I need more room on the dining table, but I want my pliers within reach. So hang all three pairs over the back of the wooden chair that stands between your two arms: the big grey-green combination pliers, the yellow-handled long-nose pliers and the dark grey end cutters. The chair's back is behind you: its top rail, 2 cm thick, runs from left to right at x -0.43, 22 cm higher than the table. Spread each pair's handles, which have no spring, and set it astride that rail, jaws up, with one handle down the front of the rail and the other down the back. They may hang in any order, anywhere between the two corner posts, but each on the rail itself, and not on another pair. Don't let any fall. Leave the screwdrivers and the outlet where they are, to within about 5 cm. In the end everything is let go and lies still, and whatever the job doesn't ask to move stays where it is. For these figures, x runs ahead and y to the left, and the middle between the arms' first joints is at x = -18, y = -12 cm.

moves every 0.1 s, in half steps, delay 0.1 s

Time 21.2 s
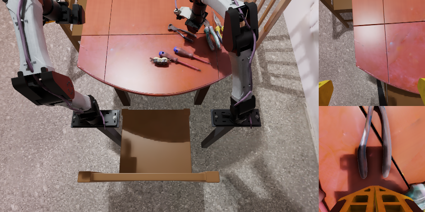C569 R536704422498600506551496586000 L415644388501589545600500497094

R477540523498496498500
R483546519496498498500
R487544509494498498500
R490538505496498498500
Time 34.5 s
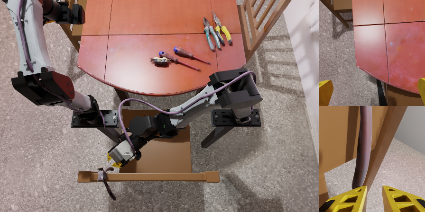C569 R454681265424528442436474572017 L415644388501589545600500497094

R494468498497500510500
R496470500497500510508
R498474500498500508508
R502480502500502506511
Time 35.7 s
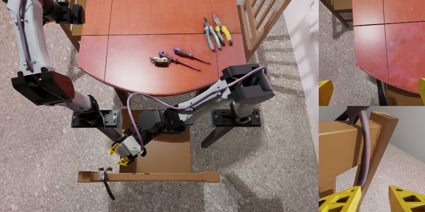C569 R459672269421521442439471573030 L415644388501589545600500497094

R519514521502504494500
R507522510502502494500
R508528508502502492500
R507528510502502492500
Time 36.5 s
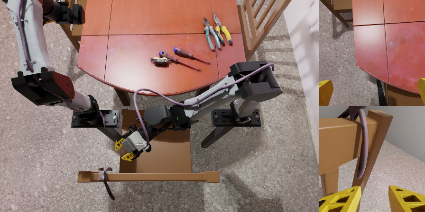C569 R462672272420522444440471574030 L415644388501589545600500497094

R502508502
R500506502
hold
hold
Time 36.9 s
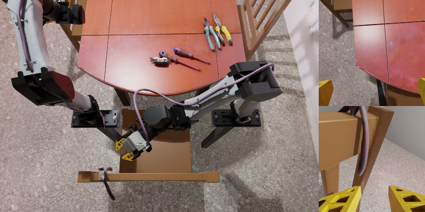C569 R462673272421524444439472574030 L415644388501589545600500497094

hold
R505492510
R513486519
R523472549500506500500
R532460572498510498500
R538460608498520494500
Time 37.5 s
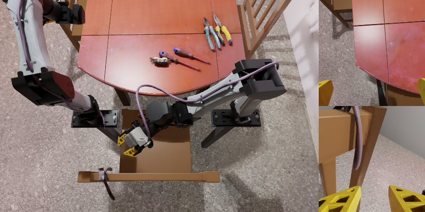C569 R464672278419525447442472576030 L415644388501589545600500497094

R542468633499530490500
R547490655497540482495
R548508665493548476495
R556522668490556471494
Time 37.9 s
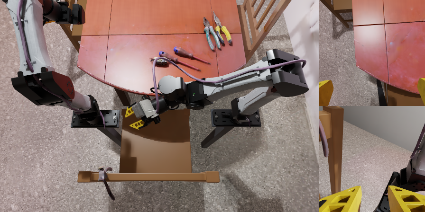C569 R471664306409526467461474588026 L415644388501589545600500497094

R564528668488560469500
R576532667486564467495
R584532667484566467500
R597540660480570465495
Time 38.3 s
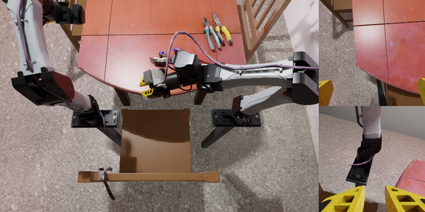C569 R481665331406535494487480597021 L415644388501589545600500497094

R605548654476570463500
R612554647470572462495
R616552645468574460500
R618548637464574460495
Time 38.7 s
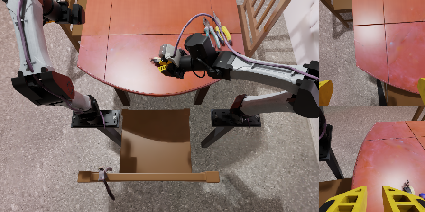C569 R501673361421554528528491596015 L415644388501589545600500497094

R620546633462574460500
R627562624454572457500
R633574616449572455500
R638578604444570457500
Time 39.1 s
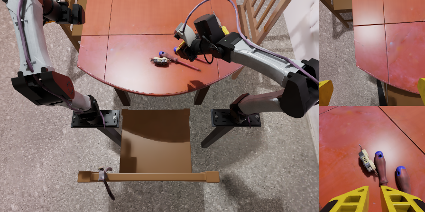C569 R518679382445572542559497581012 L415644388501589545600500497094

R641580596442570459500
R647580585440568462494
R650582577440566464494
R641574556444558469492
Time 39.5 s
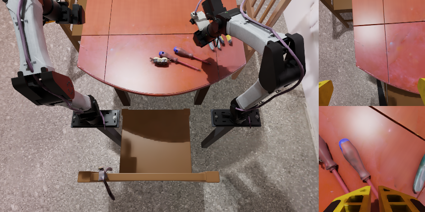C569 R541691401477591534585502553005 L415644388501589545600500497094

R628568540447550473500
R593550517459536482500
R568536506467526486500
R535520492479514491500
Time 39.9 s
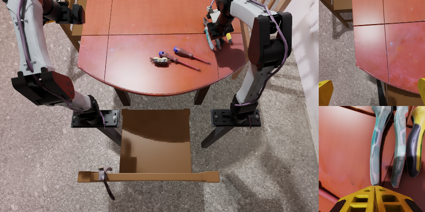C569 R563702410496599514596500527000 L415644388501589545600500497094

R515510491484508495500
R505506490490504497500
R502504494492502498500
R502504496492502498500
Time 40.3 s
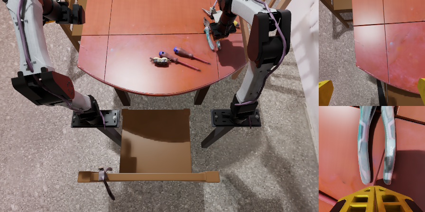C569 R564702409497599511597500525000 L415644388501589545600500497094

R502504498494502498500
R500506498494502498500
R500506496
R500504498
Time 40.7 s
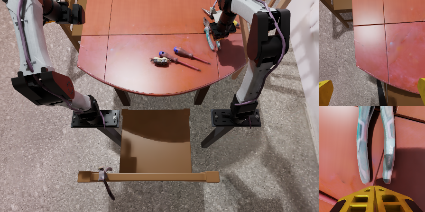C569 R564703409498600509597500524000 L415644388501589545600500497094

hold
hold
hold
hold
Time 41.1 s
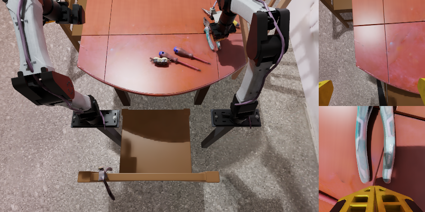C569 R564703409499600508597499524000 L415644388501589545600500497094

hold
R501512524
R501524546500502500500
R502544542494502500500
R503556520488502499500
R506554504486502499500
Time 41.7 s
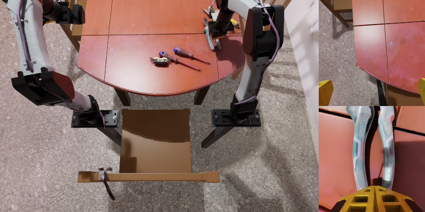C569 R564708414499600506597500523000 L415644388501589545600500497094

R504548500488500499500
R504530502492500500500
R502518502
R482506495498520500500
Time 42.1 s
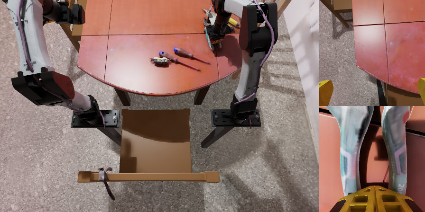C569 R564715415500600499597500523000 L415644388501589545600500497094

R461500486498538500500
R447500487498556500500
R435500488498564502500
R452508491498548502500
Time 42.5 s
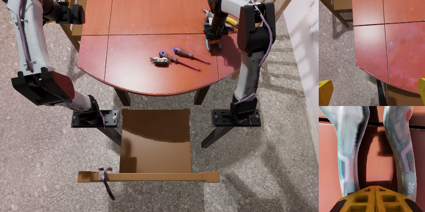C569 R560715414501600500600499506000 L415644388501589545600500497094

R476516495498532502500
R492518494496518502500
R496514496498510502500
R494510496
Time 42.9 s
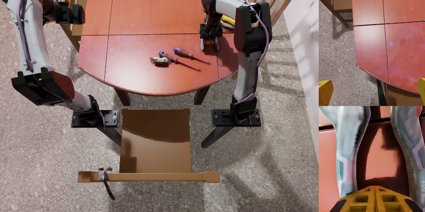C569 R556715414501600499600499490000 L415644388501589545600500497094

R494508496
R496508496
R496508496
R496508494
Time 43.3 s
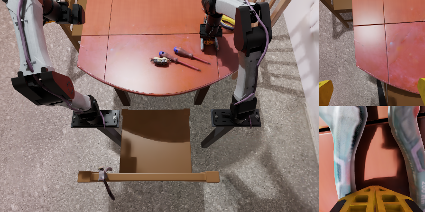C569 R556715414501600500599499488000 L415644388501589545600500497094

R496508494
R496508492
R498504494
R498502496
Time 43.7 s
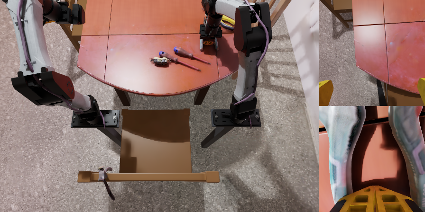C569 R555716414501600499599499488000 L415644388501589545600500497094

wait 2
R498500496
R498498494
R498498494498498500534
R498498494498498500534
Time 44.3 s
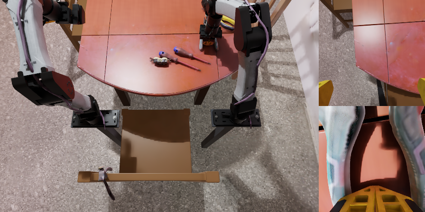C569 R555716413500600499599499488005 L415644388501589545600500497094

R498498494498498500523
R500500496
R500500496
R500500496
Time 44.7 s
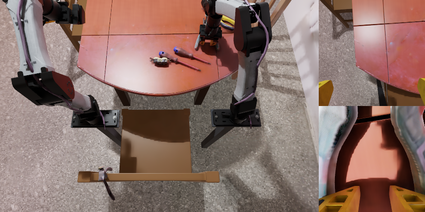C569 R555716413500600499599500488032 L415644388501589545600500497094

R500472496506500502500
R500444496514500503500
R506430496518496503500
R514418505522492503500
R539430510520478501512
R568454508514464499512
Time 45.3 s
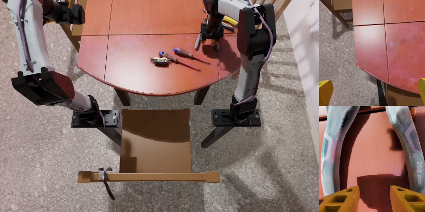C569 R555709412498600505600502492038 L415644388501589545600500497094

R574486504506462496511
R570504506502464494505
R540514508500470496500
R520524509496478496500
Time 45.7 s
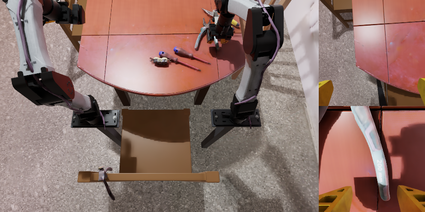C569 R566710411499600503600501505049 L415644388501589545600500497094

R510530507494486496500
R508530506492492498500
R509514511
R507504514
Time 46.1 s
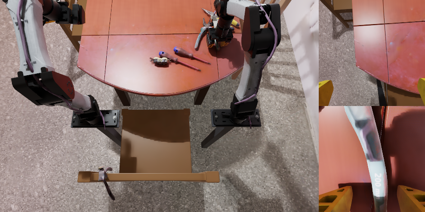C569 R566716410500600497599501510049 L415644388501589545600500497094

R507498514
R505498514
R507498514
R505498514
R507498514
R505498514
R505498514
R505498512
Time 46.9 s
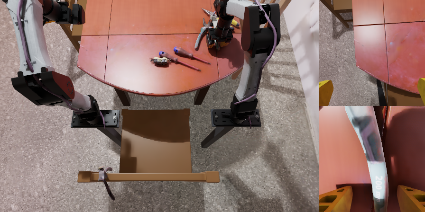C569 R566716410500600497599501511049 L415644388501589545600500497094

R506498508
R506498504
R504498502
hold
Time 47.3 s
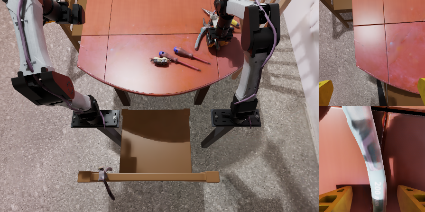C569 R566716412500600499599501512049 L415644388501589545600500497094

hold
hold
hold
R500498500498502500460
R500498498498502500460
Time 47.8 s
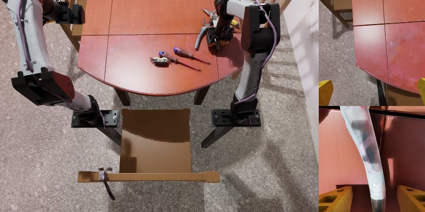C569 R566716412500600499599501512039 L415644388501589545600500497094

R500498498498502500470
R498500494498500500487
R498500494498500500487
R500500494498500500487
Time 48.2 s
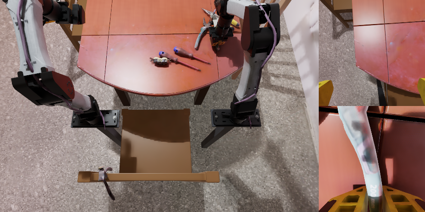C569 R567716412500600499599500512014 L415644388501589545600500497094

R500490494
R500478492
R497452486
R495426484500496500490
R473392476510482505490
R451360477523470509490
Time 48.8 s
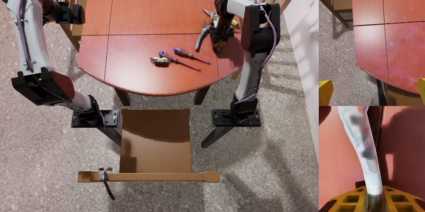C569 R567714409501600493599500512014 L415644388501589545600500497094

R413336473541444516490
R382332463549424523490
R363346442553406527490
R358360430550398529490
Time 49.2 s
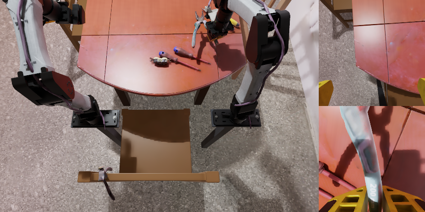C569 R556694404496600508593500537014 L415644388501589545600500497094

R358368424554392529490
R358362428560390532490
R356358424566388536490
R354354421570386538490
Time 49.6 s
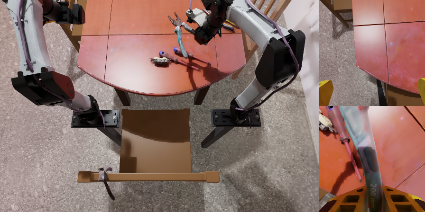C569 R537677390479596521562496578014 L415644388501589545600500497094

R353354417574384542490
R351354413576384544490
R351354405575390552490
R352350399573396558490
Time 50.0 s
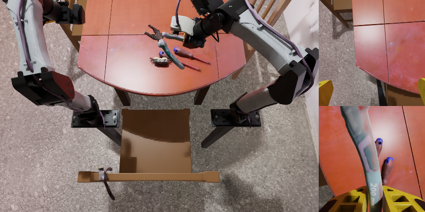C569 R517661375454585526512476596014 L415644388501589545600500497094

R352348389564406566490
R353342383556414573490
R355340373543422579490
R362338366535426582490
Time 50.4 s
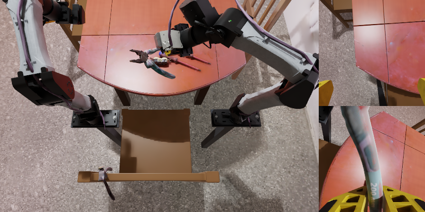C569 R498649358429568516475454585014 L415644388501589545600500497094

R370336354527428584490
R379336347521430585490
R387342337517430583490
R396342332513432583490
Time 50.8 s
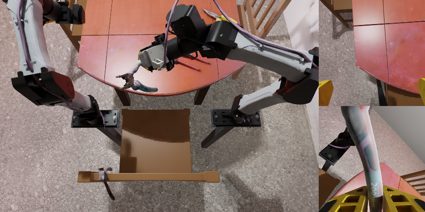C569 R479637336412548494462439569014 L415644388501589545600500497094

R416344325507438581490
R434340320501444580490
R460342319494456574490
R479348318484466567490
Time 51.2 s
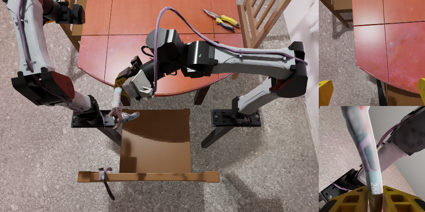C569 R465632310411532467454430555014 L415644388501589545600500497094

R494364325473482555490
R502382336465496542490
R506410356460506534490
R505432374456512526490
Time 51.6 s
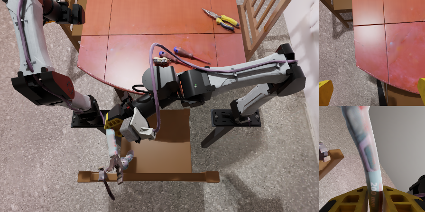C569 R463628278415522452453428552014 L415644388501589545600500497094

R503458408455516523490
R500478432455516521490
R500490464457516524490
R499486482458514528490
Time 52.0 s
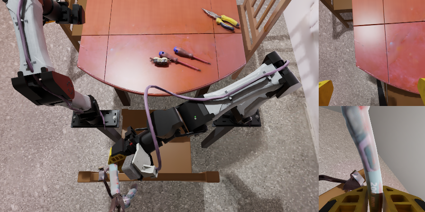C569 R465639260415523452450436558014 L415644388501589545600500497094

R500478496462510532490
R500470502462506536490
R506460508464504534490
R507458514464502530490
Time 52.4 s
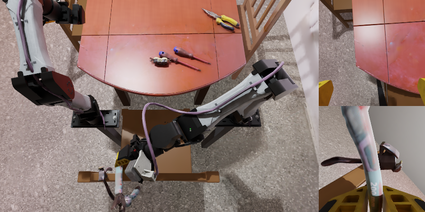C569 R465659261413526457451440563014 L415644388501589545600500497094

R513454521463502524490
R519468525465502512490
R525480523464500506490
R521470521461502508490
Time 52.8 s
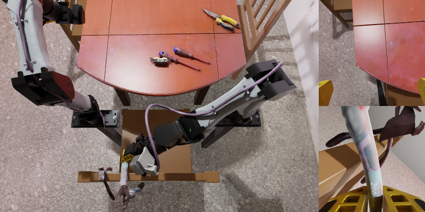C569 R468670266414530460450447569014 L415644388501589545600500497094

R521472511457500510490
R522478499457498510490
R520488497463500510490
R516502499467502508490
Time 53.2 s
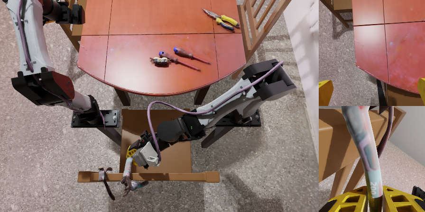C569 R470674268414528457449458575014 L415644388501589545600500497094

R510506501474504506490
R506512500480504505490
R506512502486504503490
R508512504490504501490
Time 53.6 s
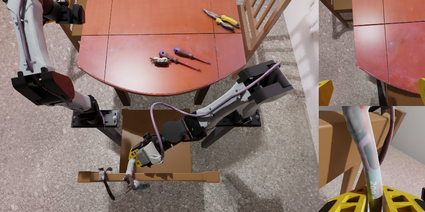C569 R471675267414522454449466579014 L415644388501589545600500497094

R508512506494504500490
R508512508
R508510508
R508510508
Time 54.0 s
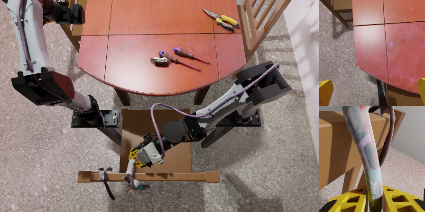C569 R472675266414520454450467580014 L415644388501589545600500497094

R506510508
R506510508
R506510508
R504510508
R502510508
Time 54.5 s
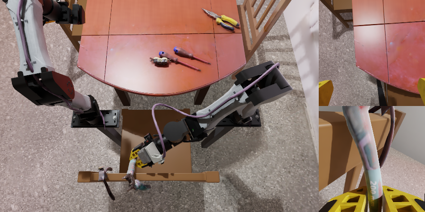C569 R472676266414519454450468580014 L415644388501589545600500497094

R502510508
R500508508
R500508508
R500508508500504498514
R500508508500504498505
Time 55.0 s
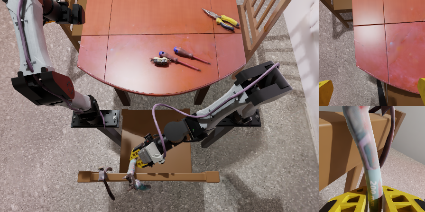C569 R472676266413519453450468581014 L415644388501589545600500497094

R500508508
R494486500
R496478494496498506500
R496478494498498506500
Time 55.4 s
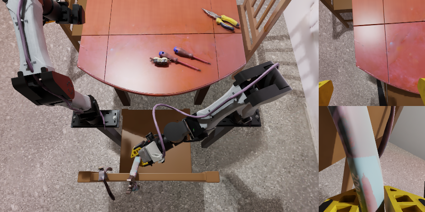C569 R473680268413523456451469581019 L415644388501589545600500497094

R496478494498498506500
R496478494498498506500
R498478496498498506500
R498478496498498506508
R500478496498498506508
R502480498498498506511
R506486500498498504507
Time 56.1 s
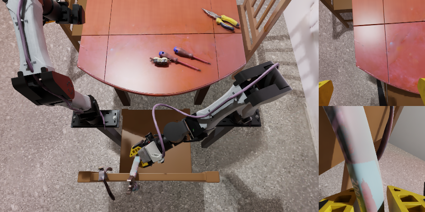C569 R473679268413522456451469582027 L415644388501589545600500497094

R514486505
R520484507
R535486516498500504500
R549496523
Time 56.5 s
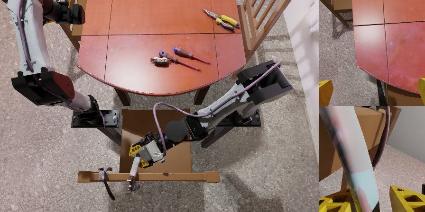C569 R473676268412519456452469582032 L415644388501589545600500497094

R559502527500500502500
R560500528
R545504519
R525506511
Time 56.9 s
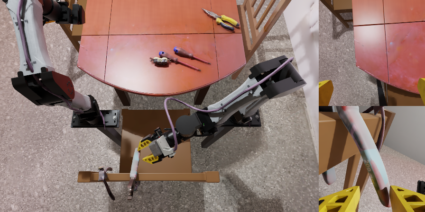C569 R481673272412517456453468583032 L415644388501589545600500497094

R514516505
R512522505
R512522503
R512522503
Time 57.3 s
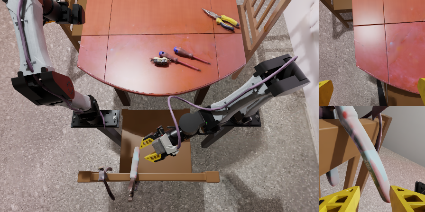C569 R482672273411516457454468583032 L415644388501589545600500497094

R510516503
R506508500
hold
hold
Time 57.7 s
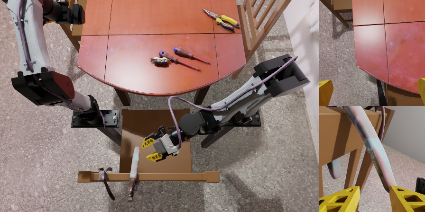C569 R483675273412518457453469583032 L415644388501589545600500497094

hold
hold
hold
hold
